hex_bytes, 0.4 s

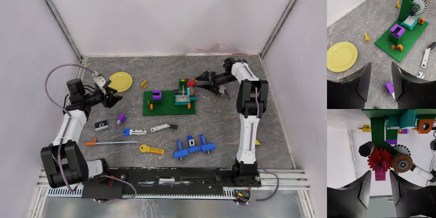R 151 849 620, -87 49 -1, 0 -1 -100, 39. L -240 773 508, 73 30 61, 64 1 -77, 40. Camera 962, -3 88 48, 100 3 0

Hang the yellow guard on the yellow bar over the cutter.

8388955A48688A96E57F7800800800800800800888
